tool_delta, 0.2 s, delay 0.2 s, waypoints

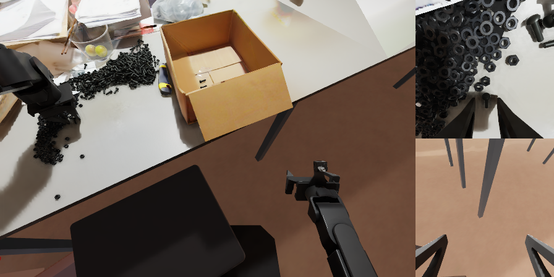R 316 590 203, 11 56 82, 99 -14 -4, 99. L -400 438 320, -1 100 0, 87 0 49, 27. Base. Camera 455, -1 87 50, 100 1 0

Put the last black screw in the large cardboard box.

R500499500501499499500 L500500502501500500498 B500500500
